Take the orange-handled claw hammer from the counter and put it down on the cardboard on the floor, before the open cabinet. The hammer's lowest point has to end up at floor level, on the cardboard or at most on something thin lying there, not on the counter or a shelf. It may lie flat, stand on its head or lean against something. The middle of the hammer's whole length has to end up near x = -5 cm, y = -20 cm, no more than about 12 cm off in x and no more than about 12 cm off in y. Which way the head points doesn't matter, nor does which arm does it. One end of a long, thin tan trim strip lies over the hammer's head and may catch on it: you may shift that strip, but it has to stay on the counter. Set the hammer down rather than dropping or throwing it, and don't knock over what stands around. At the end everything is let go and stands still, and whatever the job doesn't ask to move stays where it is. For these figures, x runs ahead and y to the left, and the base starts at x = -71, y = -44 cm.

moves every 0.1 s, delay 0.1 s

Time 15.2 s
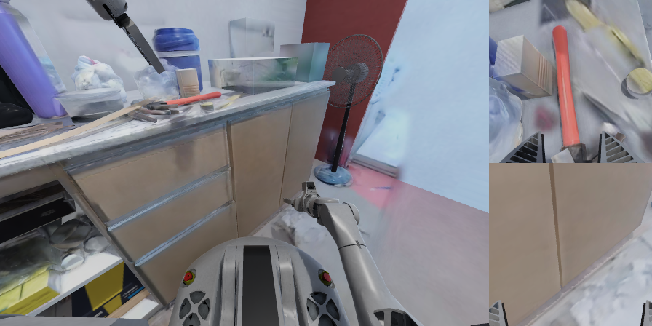C533 R565661408500565576600502499118e553601262 L442506382517584552562531428049e410456264 E500533

L506541536493493495500
L506536525494494496500
L506530516495495497500e515501521
L505516507497497498500e512498510
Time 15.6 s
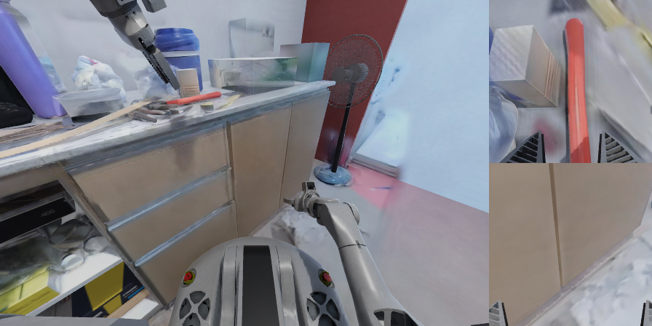C533 R565661408500565576600502499118e553601262 L445522395518587545571520433049e415458278 E500533

L502502505
L502498502
L502499501
L502499500
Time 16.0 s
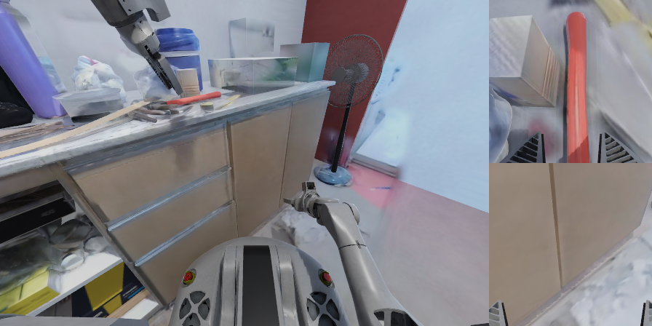C533 R565661408500565576600502499118e553601262 L445522396518587545572520433049e417457279 E500533

L502499500
L502499500
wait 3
L501502501
L502504501
L502506501
L501507501e506496499
L500507501e508495499
